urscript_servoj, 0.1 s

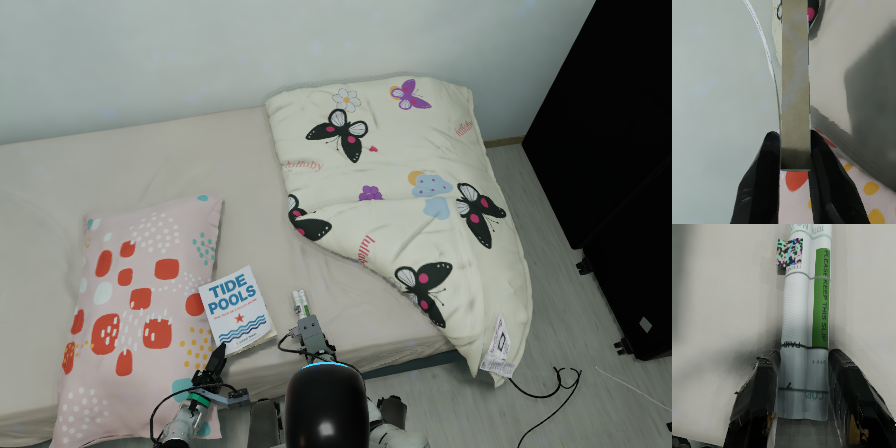R joints -50 13 1 67 -10 2 -11, 339 36 10, 73 25 -64, 32 -95 0, 27. L joints -10 44 -15 29 58 -20 41, 275 237 133, 93 -34 -11, -10 5 -99, 15. Camera -28 -20 1248, 49 -2 -87, -4 -100 0
servoj([-0.8706, 0.2187, 0.0253, 1.1651, -0.1686, 0.0412, -0.1921]) # right
rq_move(166) # right
servoj([-0.1686, 0.7668, -0.2669, 0.5003, 1.0137, -0.3575, 0.7091]) # left
rq_move(206) # left

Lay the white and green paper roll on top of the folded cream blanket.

servoj([-0.8669, 0.2127, 0.0219, 1.1550, -0.1620, 0.0615, -0.1870]) # right
rq_move(190) # right
rq_move(255) # left
